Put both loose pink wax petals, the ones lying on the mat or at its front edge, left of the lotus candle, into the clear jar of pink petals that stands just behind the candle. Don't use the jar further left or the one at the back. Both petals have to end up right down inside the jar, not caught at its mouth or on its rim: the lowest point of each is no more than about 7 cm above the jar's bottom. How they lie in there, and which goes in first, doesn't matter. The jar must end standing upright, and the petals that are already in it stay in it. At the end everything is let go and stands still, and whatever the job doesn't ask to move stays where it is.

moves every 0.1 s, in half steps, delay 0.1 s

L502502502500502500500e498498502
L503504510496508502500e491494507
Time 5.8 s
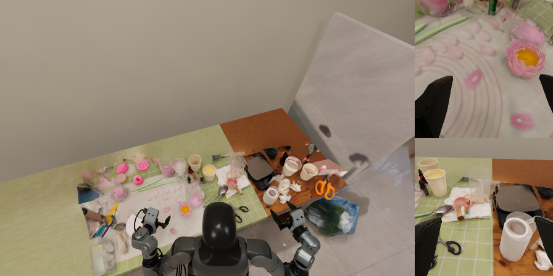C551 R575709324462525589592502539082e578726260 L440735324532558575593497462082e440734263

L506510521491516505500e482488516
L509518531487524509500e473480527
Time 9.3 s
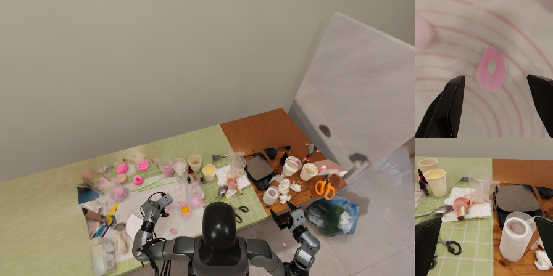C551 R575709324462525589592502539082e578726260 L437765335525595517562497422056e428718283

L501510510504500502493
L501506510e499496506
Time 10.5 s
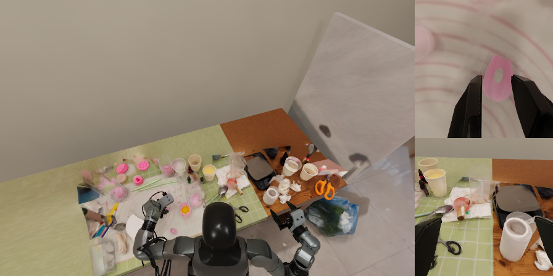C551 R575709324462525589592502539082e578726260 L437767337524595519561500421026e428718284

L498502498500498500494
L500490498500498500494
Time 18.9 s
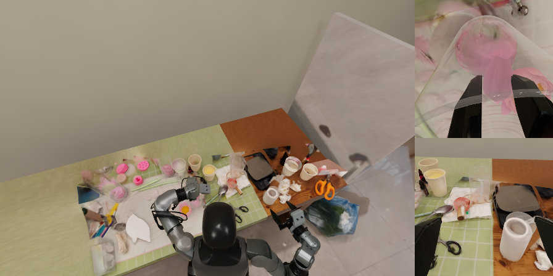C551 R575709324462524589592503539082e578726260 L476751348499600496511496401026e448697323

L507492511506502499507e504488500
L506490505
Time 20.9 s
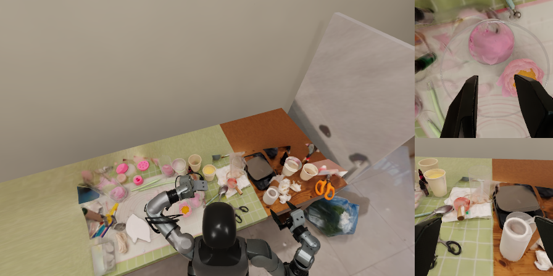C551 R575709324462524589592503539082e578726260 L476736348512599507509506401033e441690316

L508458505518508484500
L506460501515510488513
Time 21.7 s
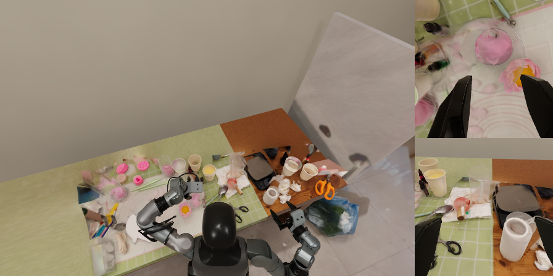C551 R575709324462524589592503539082e578726260 L474727346525595517503517401045e435689306

L497464490515510490500
L495462485517512490500
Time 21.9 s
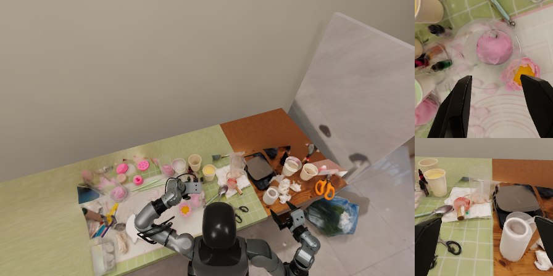C551 R575709324462524589592503539082e578726260 L473724344529594520502521402045e433689302

L498462484517512490500
L499468488513510491500
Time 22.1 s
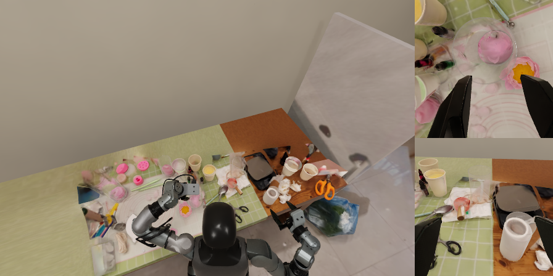C551 R575709324462524589592503539082e578726260 L472723343531592522501523403045e432689299

L504478496509508495500
L506484503506504497500
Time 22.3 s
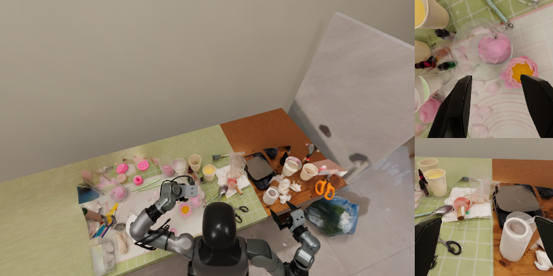C551 R575709324462524589592503539082e578726260 L472721342534591524498526403045e431689296

L504488504506502499500
L504488504506502499500
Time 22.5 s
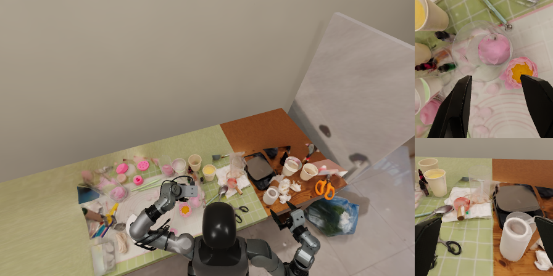C551 R575709324462524589592503539082e578726260 L472721342534591524498526403045e431689296

L504488504506502499500
L503488506506500499500
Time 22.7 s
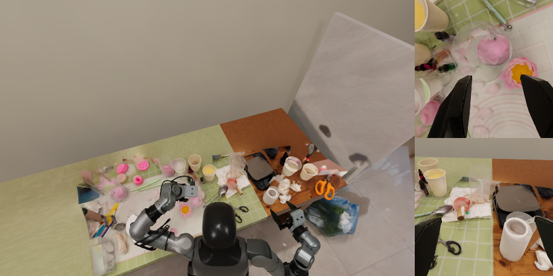C551 R575709324462524589592503539082e578726260 L472721341534591523498526403045e431689296

L501488506506500499500
L501488506506500499500
L502488504
L502488504
L504488504
L503488506
L503488506
L501488506e500500500
L499492508e500500498
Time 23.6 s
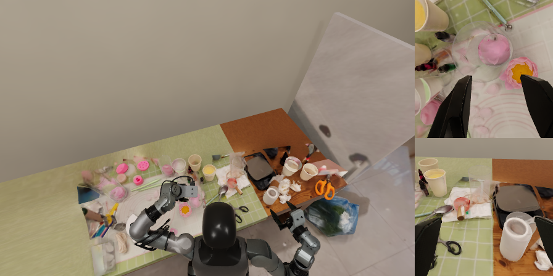C551 R575709324462524589592503539082e578726260 L472721341534591524498526404045e431689296

L495498510504504500500e498500496
L489504511504506500500e497502492
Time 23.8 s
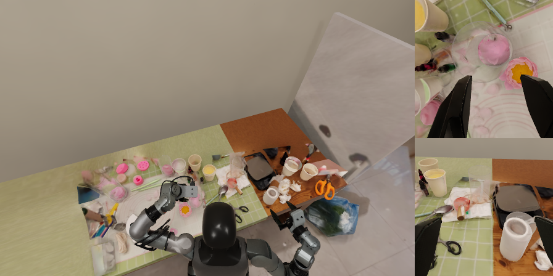C551 R575709324462524589592503539082e578726260 L472721341534591523497526403045e431689296

L480512514504508502500e497502490
L474518513504510504500e495504485
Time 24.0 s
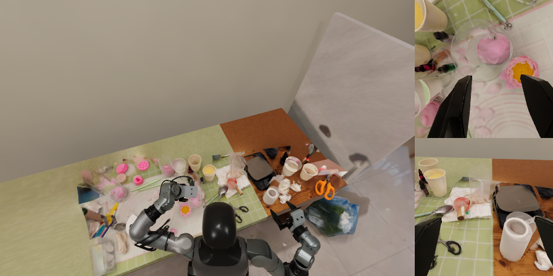C551 R575709324462524589592503539082e578726260 L471722342535591523495526403045e430690295

L471526511504512504500e495504485
L467532507501512506500e496506483
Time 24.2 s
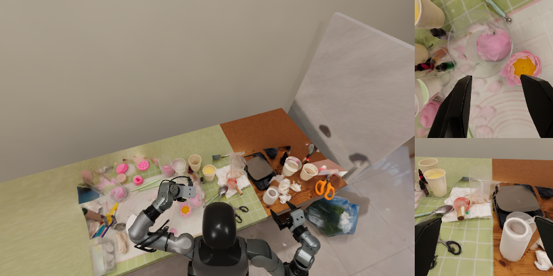C551 R575709324462524589592503539082e578726260 L468725342534592521492525404045e430690294

L464538502499514506500e496506481
L462542496499516506500e496506481
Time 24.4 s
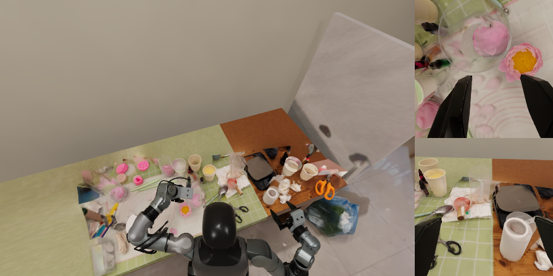C551 R575709324462524589592503539082e578726260 L465729342533592519489524403045e430691292

L457546487499518506500e496506477
L458548480497520506500e496506477
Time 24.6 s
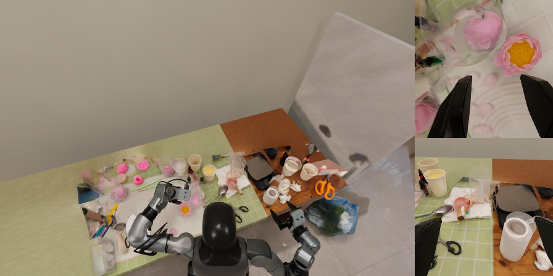C551 R575709324462524589592503539082e578726260 L461734341532594515483521404045e429691290

L459550472493522505500e496508479
L460552462492524503500e496508479
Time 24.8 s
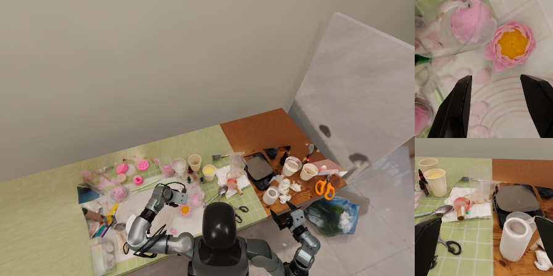C551 R575709324462524589592503539082e578726260 L458738339531594511479519404045e429692289

L461554450488524501500e496510477
L464554440486522501500e498510478
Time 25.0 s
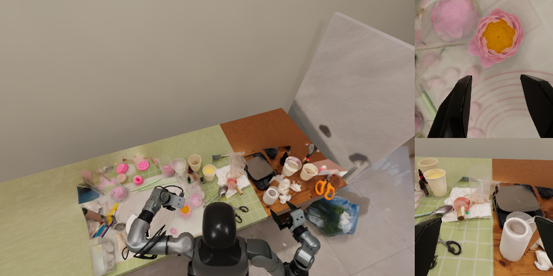C551 R575709324462524589592503539082e578726260 L454743335531595506472515405045e429692287

L469552434484522498500e498508478
L473548429484522496500e498508480
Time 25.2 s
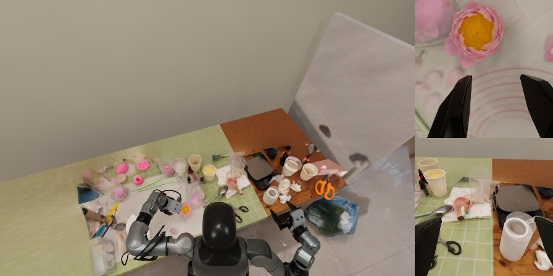C551 R575709324462524589592503539082e578726260 L450749328531595498465509407045e428693284

L479540431485520494500e500506482
L483532436486518495500e500506482
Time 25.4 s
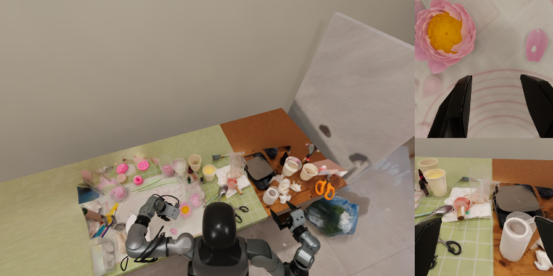C551 R575709324462524589592503539082e578726260 L449752323532595493461506408045e428694283

L488526442488516495500e499504486
L491520451490514495500e501504488
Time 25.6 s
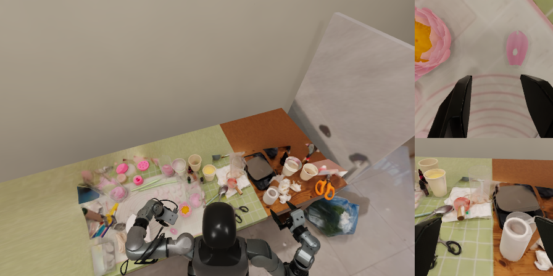C551 R575709324462524589592503539082e578726260 L447755316533593485456502410045e428694281

L496514463492510495500e501502492
L496506477496506496500e500502496
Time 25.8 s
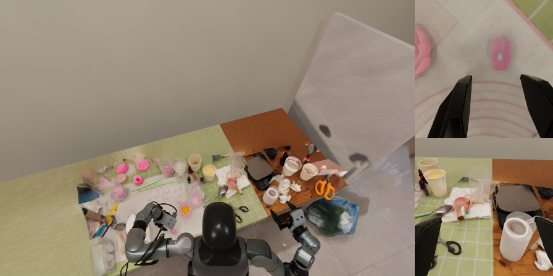C551 R575709324462524589592503539082e578726260 L446757313533593482453500412045e428694280

L499502492e500500498
hold
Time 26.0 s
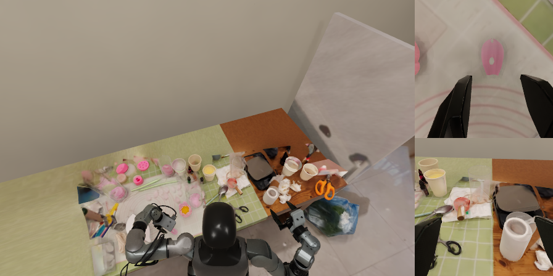C551 R575709324462524589592503539082e578726260 L446757310534592480452499412045e428694280

L500498504
L500498504
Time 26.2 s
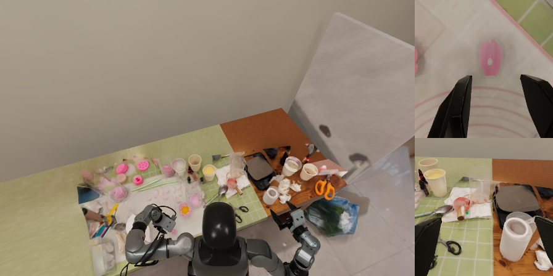C551 R575709324462524589592503539082e578726260 L446758310534592480452499412045e428694280

L500498504
L502498504
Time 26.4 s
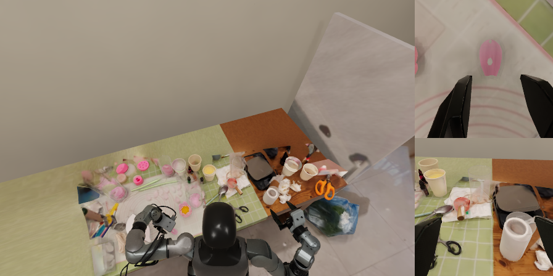C551 R575709324462524589592503539082e578726260 L446758310534592480452499413045e428694280

L500498504
L502498504
L500498504
L502498504
L500498504
L500498504
L500498504
L502498504
L506508501502504500500
L510518499
L515526495500506500500
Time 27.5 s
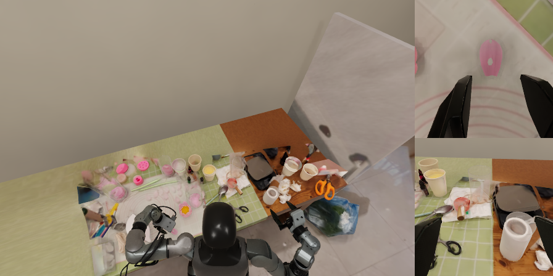C551 R575709324462524589592503539082e578726260 L446758310534592480451500413045e428694280

L515524495500508500500
L513526495
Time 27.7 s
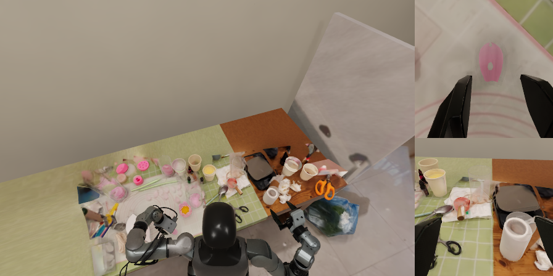C551 R575709324462524589592503539082e578726260 L448761309534592479449499414045e428694281

L513528495
L510524499
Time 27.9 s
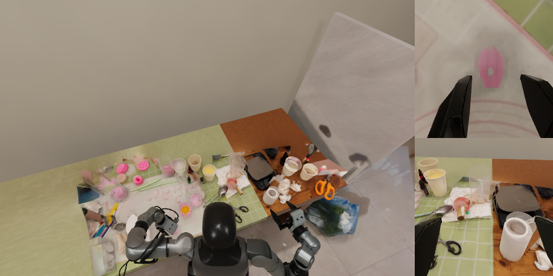C551 R575709324462524589592503539082e578726260 L449764309533592479448499414045e428694283

L508518499
L506514501
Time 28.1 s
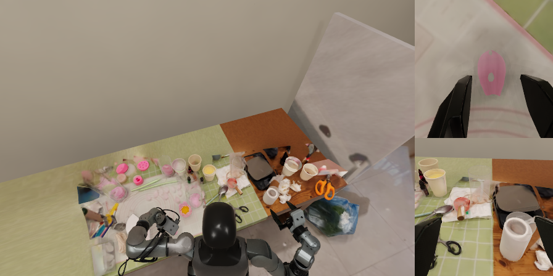C551 R575709324462524589592503539082e578726260 L449765308533592479448499414045e428694284

L506512501
L506510501
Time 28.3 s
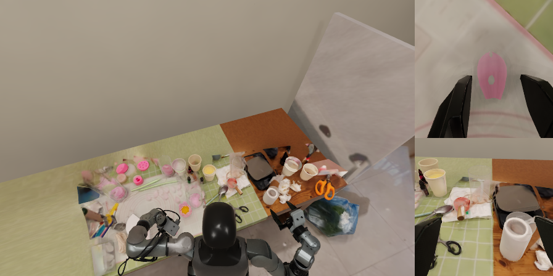C551 R575709324462524589592503539082e578726260 L449766308533592479448499414045e428694284

L504506502502500500494
L502504502500500500494
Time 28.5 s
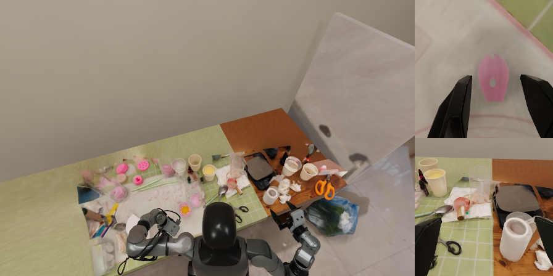C551 R575709324462524589592503539082e578726260 L450767308534592479448500414044e428694285

L500502500500500500487
L500502502500498500487
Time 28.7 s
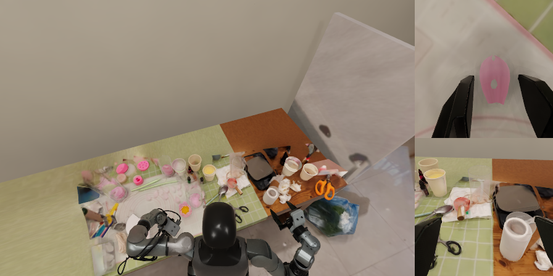C551 R575709324462524589592503539082e578726260 L451767308534592479448500415039e428694285

L498502502500498500487
L498502502500498502487
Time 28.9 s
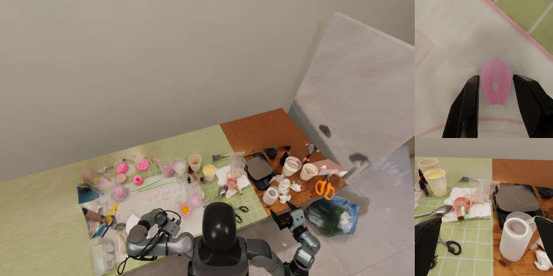C551 R575709324462524589592503539082e578726260 L451767308534591479447500415029e428694285

L498502502502498502487
L498502504502498502487
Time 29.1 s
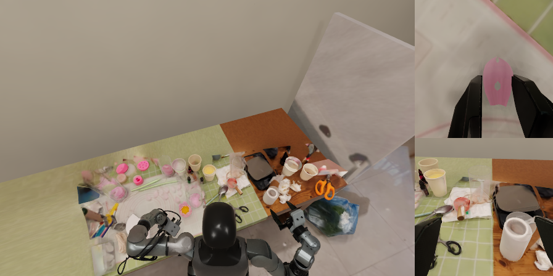C551 R575709324462524589592503539082e578726260 L451767308535591479447500415026e428694285

L498502504500498502494
L498502504500500502494
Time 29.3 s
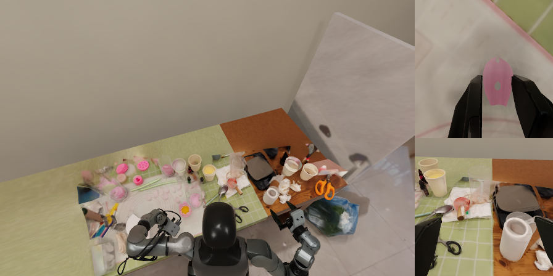C551 R575709324462524589592503539082e578726260 L451767308534591479448500415026e428694285

L499490508502498502494
L503480510502498502504
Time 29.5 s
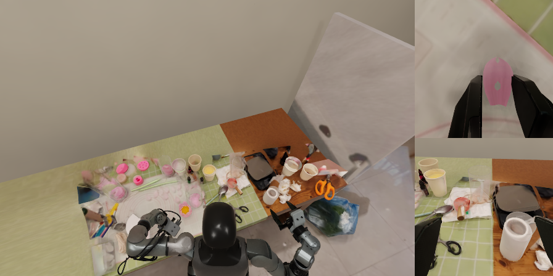C551 R575709324462524589592503539082e578726260 L451767308534592479448500415026e428694284

L505470515
L510470515
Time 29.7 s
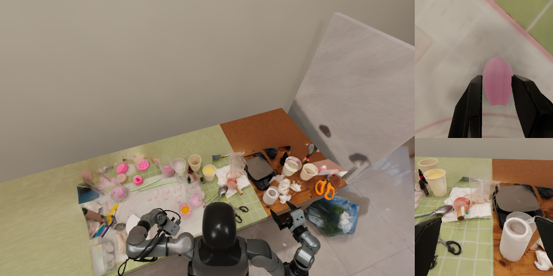C551 R575709324462524589592503539082e578726260 L450765308533592479448499414026e428694283

L510470517506500497500
L514472522506500497500
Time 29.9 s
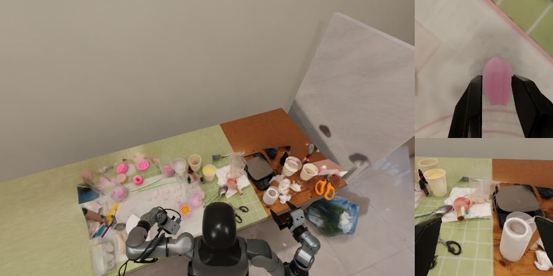C551 R575709324462524589592503539082e578726260 L451763309533592479448499414026e428694282

L515470526507500495500
L517470526507500495500
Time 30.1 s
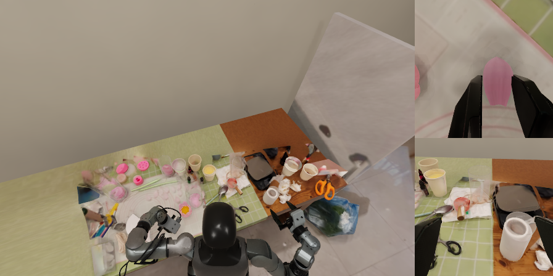C551 R575709324462524589592503539082e578726260 L452761310534592481449501414026e428694281

L517468526507500495500
L517468526507500495500
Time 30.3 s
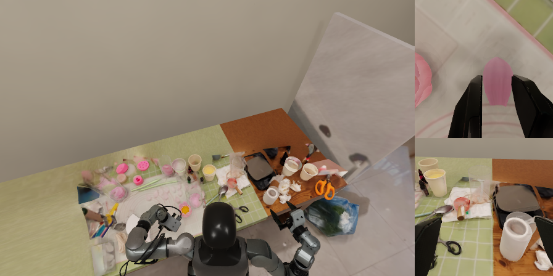C551 R575709324462524589592503539082e578726260 L453758312535592482448503414026e428694281

L515468526507498495500
L514472522506498497500
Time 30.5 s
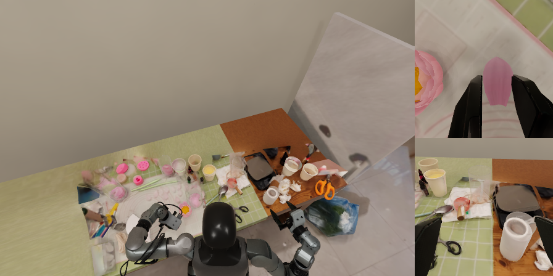C551 R575709324462524589592503539082e578726260 L454757314536592483449504414026e428694281

L514474522506498497500
L516472524506500497500e501490508
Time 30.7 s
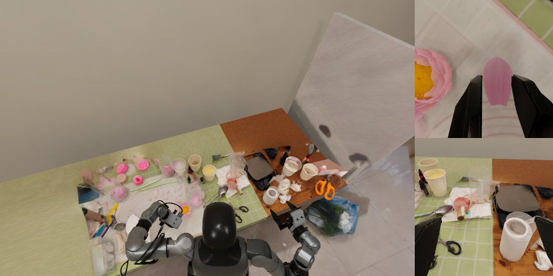C551 R575709324462524589592503539082e578726260 L455755315537592484449505414026e428694281

L517470528507500495500e501490512
L519468532509502495500
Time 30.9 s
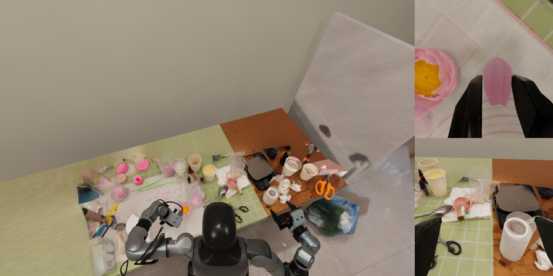C551 R575709324462524589592503539082e578726260 L456753316537591484450505413026e428694282

L520464536511500495500
L517468530507500495500
